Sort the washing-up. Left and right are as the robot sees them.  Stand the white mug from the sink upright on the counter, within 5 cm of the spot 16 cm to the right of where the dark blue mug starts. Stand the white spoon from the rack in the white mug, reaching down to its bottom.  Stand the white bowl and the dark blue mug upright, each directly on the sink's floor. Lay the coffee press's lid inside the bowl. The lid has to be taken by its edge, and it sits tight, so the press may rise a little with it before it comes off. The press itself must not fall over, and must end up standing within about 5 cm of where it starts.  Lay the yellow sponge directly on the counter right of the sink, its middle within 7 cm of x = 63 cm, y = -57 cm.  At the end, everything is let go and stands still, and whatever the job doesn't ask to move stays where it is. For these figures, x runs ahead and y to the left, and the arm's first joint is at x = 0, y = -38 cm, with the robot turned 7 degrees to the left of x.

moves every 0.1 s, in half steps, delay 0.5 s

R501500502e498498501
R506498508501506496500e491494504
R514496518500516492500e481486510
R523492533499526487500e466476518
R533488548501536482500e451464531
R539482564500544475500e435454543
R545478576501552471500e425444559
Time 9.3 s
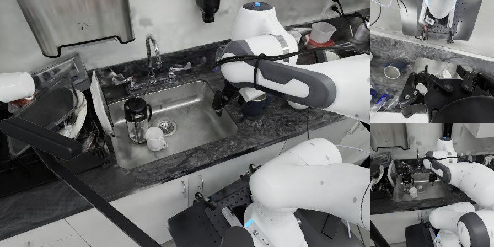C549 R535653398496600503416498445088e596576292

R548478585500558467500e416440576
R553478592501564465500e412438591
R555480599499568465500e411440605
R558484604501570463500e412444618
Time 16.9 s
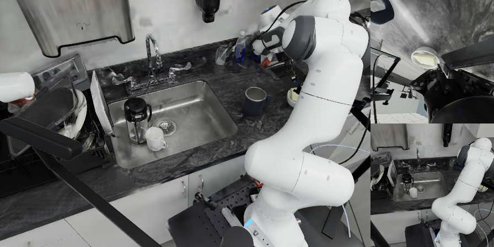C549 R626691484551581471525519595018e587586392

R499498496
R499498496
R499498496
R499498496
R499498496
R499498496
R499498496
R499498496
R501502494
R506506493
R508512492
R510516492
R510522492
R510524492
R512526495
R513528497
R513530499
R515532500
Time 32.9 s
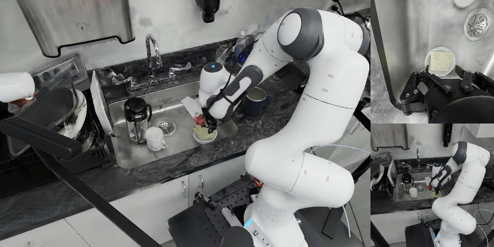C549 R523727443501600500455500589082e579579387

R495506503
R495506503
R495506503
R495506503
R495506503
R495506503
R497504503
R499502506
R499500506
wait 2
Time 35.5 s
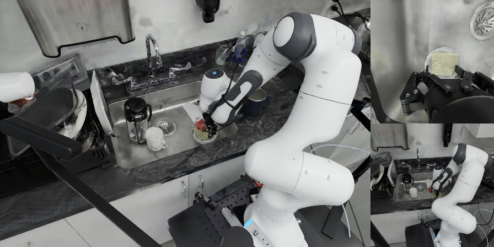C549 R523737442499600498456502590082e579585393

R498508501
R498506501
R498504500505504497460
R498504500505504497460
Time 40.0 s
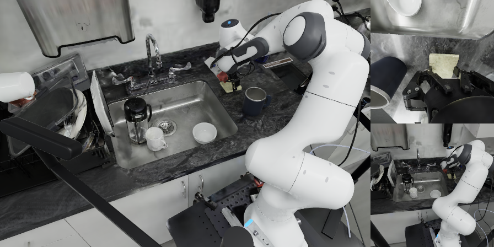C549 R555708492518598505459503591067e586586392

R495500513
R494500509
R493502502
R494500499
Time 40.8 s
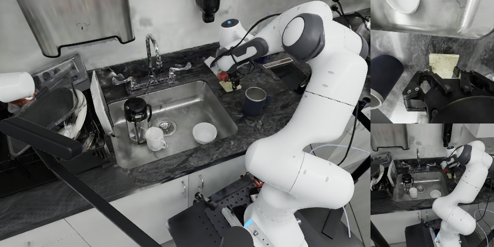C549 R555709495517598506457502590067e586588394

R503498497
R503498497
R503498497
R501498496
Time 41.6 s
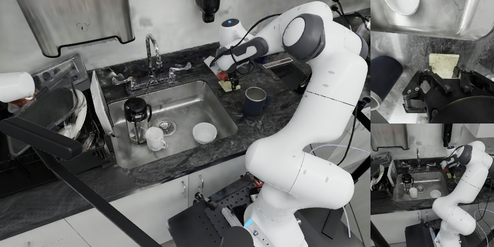C549 R554709495516599506457502590067e587588394

hold
hold
R502498499500500498522
R502498499500500498522
R500498498500500498522
R500498498500500498514
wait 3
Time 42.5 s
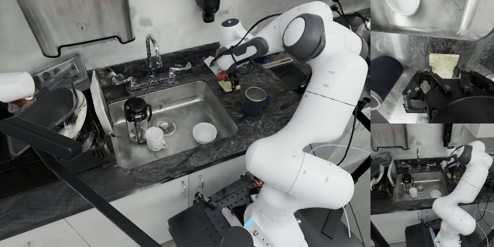C549 R554709495516599505457502590074e587588394

hold
hold
hold
hold
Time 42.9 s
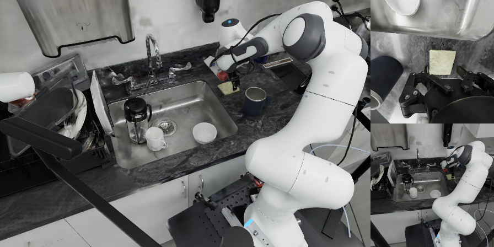C549 R554709494516599505457502590088e587588394

hold
R499478498
R497456497
R482446491502498500500
R468444488500496502500
R435460471499482504500
R408478458499472504500
R376496437500454506488
R354504425502440507488
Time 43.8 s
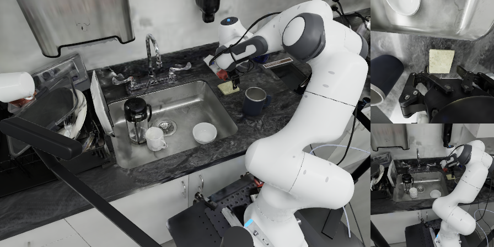C549 R553705495517598506457502590088e585586393

R349512413507426506479
R352514408509416504491
R364518403514412503483
R372518403514410502491
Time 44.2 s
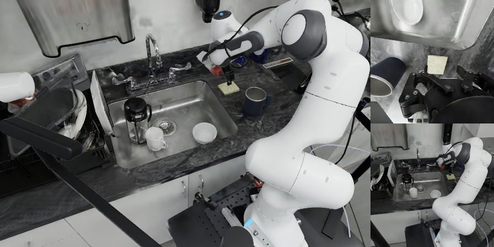C549 R543699491516598508449502586088e583583390

R379522399516410502483
R382522395516410500491
R384526389518410501487
R383526383519412499500
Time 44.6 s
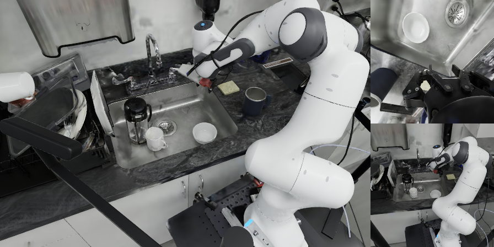C549 R515702476508599515417499556066e578580388

R393528386519422499500
R404526393516430500500
R422524412514446502500
R435524425512460503500
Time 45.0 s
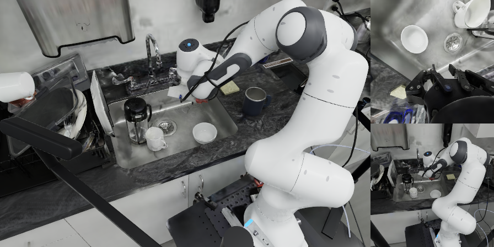C549 R499707461501598522402497519049e575579387

R451520448509474504500
R458518462507482506500
R470510482504490507500
R477504494502496507500
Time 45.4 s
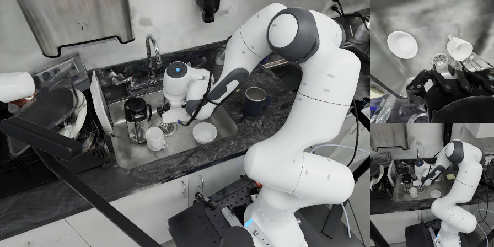C549 R482713440492596528404500474045e569579387

R482500499500500508500
R481500501500502508500
R481498501500502508500
R481498501500502508500
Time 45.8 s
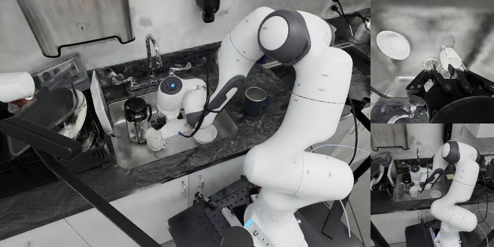C549 R478717432490595531407503462045e565579388

R483500502498500508500
R487500503
R491500504
R493502504
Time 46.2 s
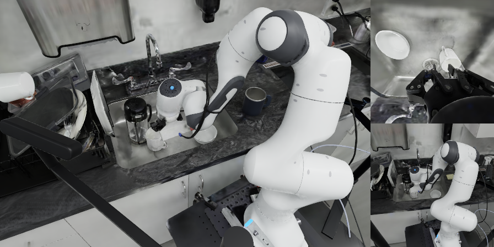C549 R477717432490594532408503461045e564579388

R493502504
R493504502
R494504500
R496504499
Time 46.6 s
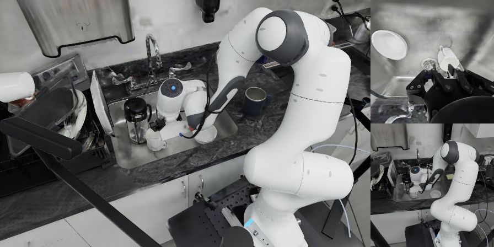C549 R476717431487594531408500461045e564579388

R498504500
hold
hold
hold
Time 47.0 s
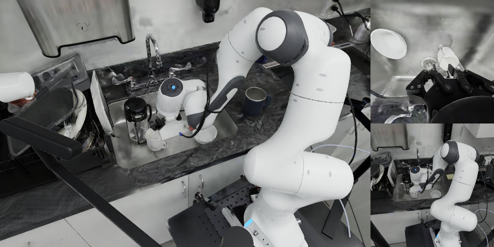C549 R475716432487594532408500461045e564579388

hold
hold
hold
hold
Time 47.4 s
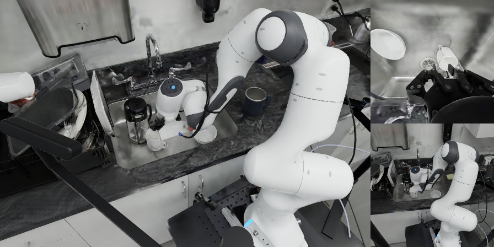C549 R475717432486594531408499462045e564580389

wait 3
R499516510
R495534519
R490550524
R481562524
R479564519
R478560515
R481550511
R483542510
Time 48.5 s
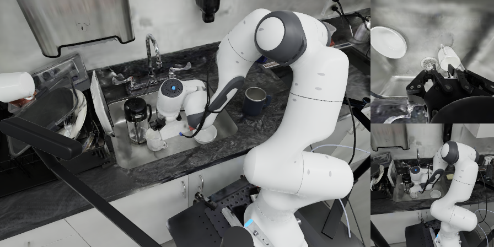C549 R476719434487594532408501460045e564582391

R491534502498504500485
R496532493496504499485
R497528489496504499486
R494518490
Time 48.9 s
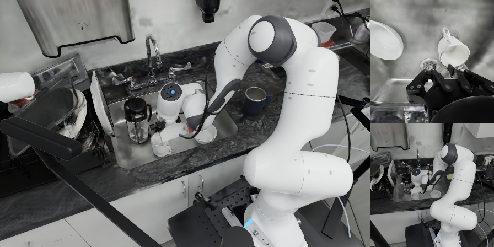C549 R473727438486594532409500460045e562588396

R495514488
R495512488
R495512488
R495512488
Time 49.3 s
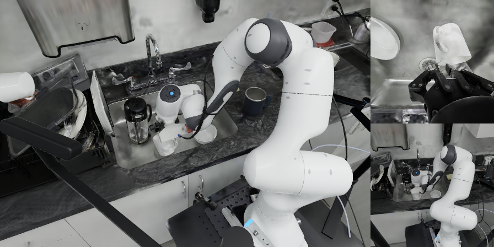C549 R473729439487594532408501460030e561591398

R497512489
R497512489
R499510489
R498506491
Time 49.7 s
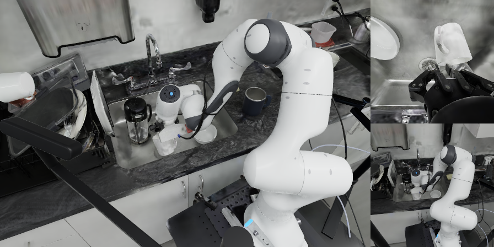C549 R473730440487594532408501460030e561592399

R499502496500500502470
R500498500500500502470
R500494502502500500471
R499492504502500500488
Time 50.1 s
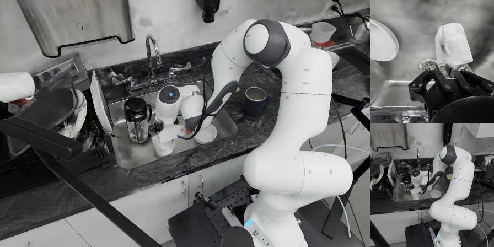C549 R473731439487594532408501461031e561592399

R501494504502500500490
R501494504502500500490
R501494504502500500490
R501494504
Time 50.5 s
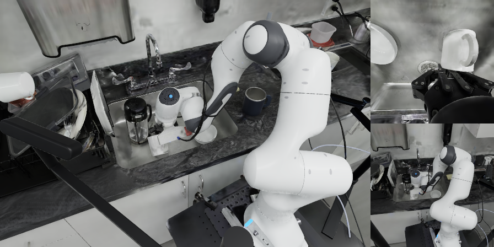C549 R472732438487594531408500461012e561593400

R501494504
R501494504
R501494504
R501494504
R501494504
R501494504
R501494504
R501494504
R501494504
R501494504
R501494504
R517490506504502501490
R533488508506504501490
R555484518508510502490
R579482529512516501490
R599478542515522498490
R614476556520526495490
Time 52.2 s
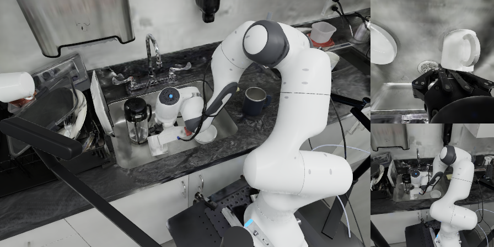C549 R472732438487594531408500461011e561593400

R619474566522530493491
R625474569523532490492
R500500500500500500493
R500500500500500500493
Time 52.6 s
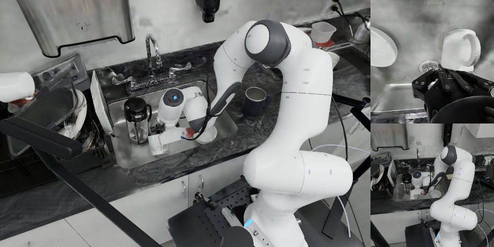C549 R475732439484593534406495468010e563593400

R490502489499494498494
R494502490
R496502491
R498502491
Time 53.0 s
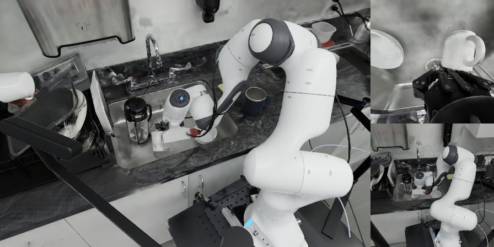C549 R479731442484591538403493475007e565592399

R498502491
R498488491
R500474492500496498494
R508460500505500497494
